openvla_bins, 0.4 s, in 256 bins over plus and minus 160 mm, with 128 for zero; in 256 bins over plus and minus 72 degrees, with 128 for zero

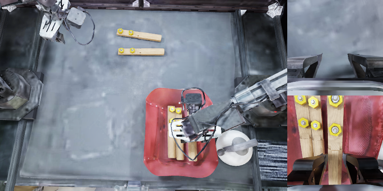R 164 138 743, 14 31 94, 99 -2 -14, 26. L -283 -218 800, 9 33 94, -25 92 -30, 48. Camera 831, 0 -30 -95

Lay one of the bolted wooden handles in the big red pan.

129 131 142 128 128 128 0 128 128 128 128 128 128 197
